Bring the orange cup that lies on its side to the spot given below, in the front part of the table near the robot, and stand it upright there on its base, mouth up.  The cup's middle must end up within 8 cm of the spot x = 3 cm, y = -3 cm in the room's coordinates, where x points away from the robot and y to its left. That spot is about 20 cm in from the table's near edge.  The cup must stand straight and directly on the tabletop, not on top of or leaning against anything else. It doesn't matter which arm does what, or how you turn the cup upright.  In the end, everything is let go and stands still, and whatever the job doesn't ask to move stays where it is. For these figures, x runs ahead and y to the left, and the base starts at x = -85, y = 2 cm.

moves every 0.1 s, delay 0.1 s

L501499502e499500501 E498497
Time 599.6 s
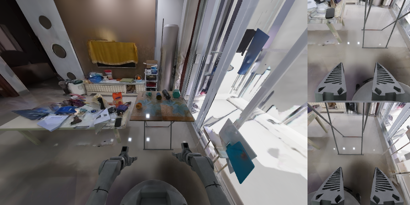C534 R563710352500585553600499500119e552608231 L450715345501587549600499500119e438608229 E500533

L502497507501501499500e496500505
L504494514e493500510
L506491521502502498500e489500516
L506487528502502498500e485499521
L505483532502502498500e482497526
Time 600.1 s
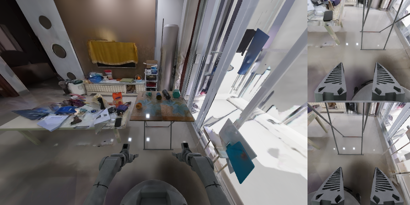C534 R563710352500585553600499500119e552608231 L453711352505586551600495498119e434607234 E500533

L504480536503503498500e479495530
L502478538503503498500e476493533
L499476539502503499500e474490537
L496473540501503500500e473486540
L491471539501503500500e472482540
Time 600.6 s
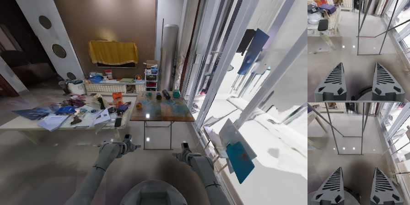C534 R563710352500585553600499500119e552608231 L458701370512583554599490493119e423603249 E500533

L486469538500503500500e471478540
L480468535e470474539
L475465533499501501500e470470538
L468463530498501502500e471466535
L464461528498500503500e472463533
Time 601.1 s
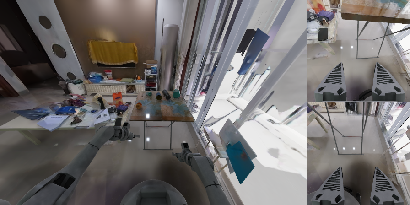C534 R563710352500585553600499500119e552608231 L452685385516584551599488489119e409591267 E500533

L460460525498498503500e472460529
L456458522498497502500e473458524
L452456519498496502500e475457520
L451455515497495502500e477457516
L451455512497495502500e479458513
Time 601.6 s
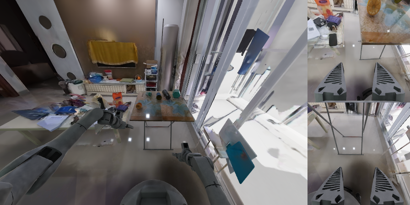C534 R563710352500585553600499500119e552608231 L434666393513587547599488494119e397572279 E500533

L453454510498495502500e481459509
L455455507499494501500e483461504
L458457505499494501500e485464501
L461460503499494500500e487468500
L466463501499494500500e489472498
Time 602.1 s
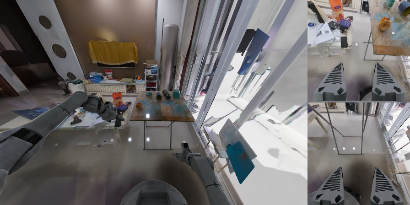C534 R563710352500585553600499500119e552608231 L416646395509589545599488504119e389555281 E500533

L470469500499495500500e491476497
L477475499500496500500e493481497
L483480499e495486497
L489488499500498500500e497492498
L495495500e499496500
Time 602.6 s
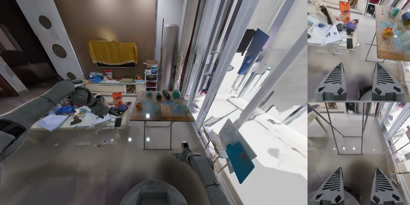C534 R563710352500585553600499500119e552608231 L407635395507589545599487510119e386546281 E500533

L498500499
L499500499
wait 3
B505500495
B510501490
B514501485
B518501482
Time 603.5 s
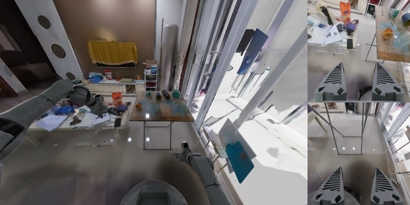C534 R564710352501585553600499499119e552608231 L407635396507589545599487510119e386545282 E500533

B520502481
B521502480
B521503480
B521503480
B521503480
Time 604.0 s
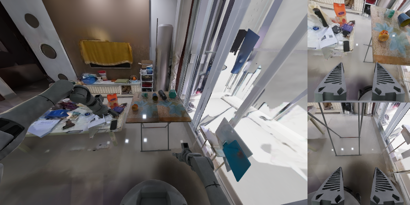C534 R565714353500585553600499500119e554612232 L408639396507589545599487510119e388549281 E500533

B521503481
B521503481
B521503481
B521503481
B521503480
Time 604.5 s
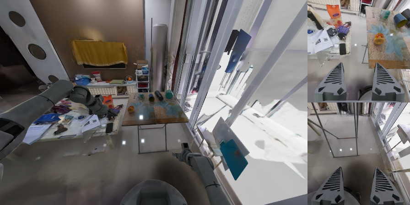C534 R566712354500585553600499500119e556610233 L410637396507589545599487510119e389547282 E500533

B521503480
B521503480
B521503480
B522503481
B522503481
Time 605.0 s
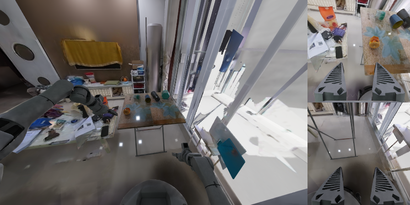C533 R563709357500585553600499501119e553607236 L406634398507589545599487511119e387544284 E500533

B522503481
B521503480
B521502480
B521502480
B521502480
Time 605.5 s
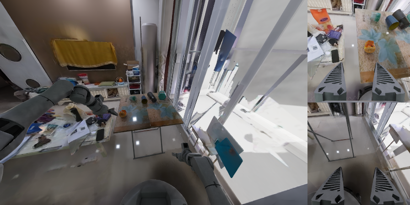C534 R561712350500585553600499500119e551610229 L404637392507589545599487510119e384547278 E500533

B521501481
B522501481
B522501481
B522501481
B522501480
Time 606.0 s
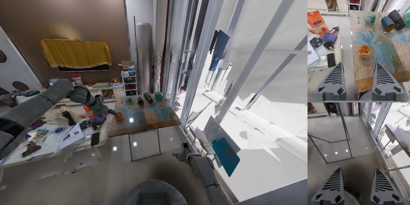C534 R564708356500585553600499500119e554606234 L407633398507589545599487510119e387544283 E500533

B517500486
B512500491
B507499496
hold
hold
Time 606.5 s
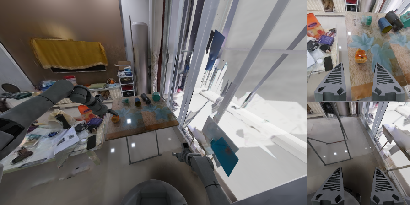C534 R566711355500585553600499501119e556609234 L409636396507589545599487511119e390546283 E500533

hold
L503504503499502502495
L506509506497503505495
L510509509497504506493
L509505509498504505493e510491519
L506506509499503503493e508489515
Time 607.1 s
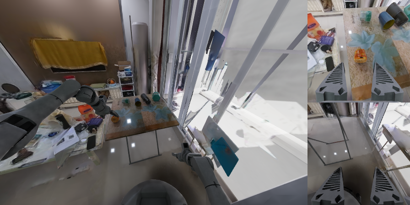C534 R566711355500585553600499501119e556609234 L412642396502592539600495506107e393547288 E500533

L501502515501500501493
L500505515501500501494
L503510512
L504510511500501501500
L503507510e508492512
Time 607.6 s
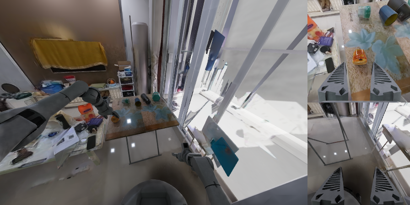C534 R566711355500585553600499501119e556609234 L411646401500592538600498505099e397544294 E500533

L503507510e507491511
L499503515
L499506514
L502510512
L502510511
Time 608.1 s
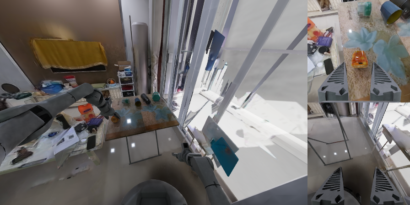C534 R566711355500585553600499501119e556609234 L412652405500593538600498504099e401543298 E500533

L502508510
L502503507501500500495
L501499505501500500495
L500498503501500500493
L500499503501500500493
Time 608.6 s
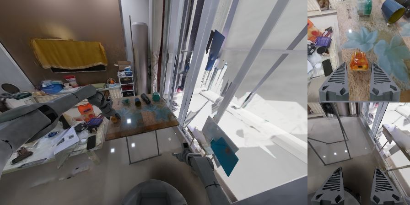C534 R566711355500585553600499501119e556609234 L412654406500593538600498505092e403543301 E500533

L501499503501500500493e501496502
L501499503501500500493e501496502
L500495505501500500493
L501496504501500500493
L501499502501500500493
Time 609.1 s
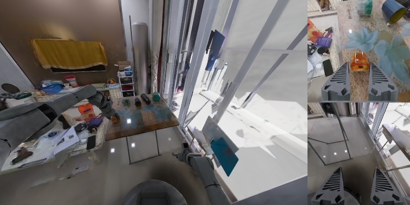C534 R566711355500585553600499501119e556609234 L412654407500592538600498505077e403542301 E500533

L501500502500500500493
L501499502500500499493
L502499502501500499493
L500499501501500500493
L500500501500500500493
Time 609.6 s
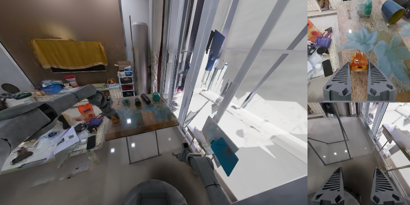C534 R566711355500585553600499501119e556609234 L412654407500592538600498505068e403542301 E500533

L501499502500500500495
L502499502501500500507
L501497501502501500500
L501495501503501500500
L503492502507501499500
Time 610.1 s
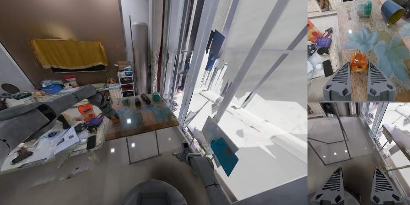C534 R566711355500585553600499501119e556609234 L412653407500592540600498504068e401543298 E500533

L504490503510502499500
L503491501511502499500
L505491500512502499500
L508491501514503499500
L510492501516503499500
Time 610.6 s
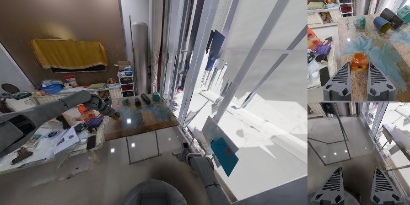C534 R566711355500585553600499501119e556609234 L416647409504582558600496499068e392545287 E500533

L509494500514503499500
L508497498511503499500
L504498500506502499500
hold
L500498501
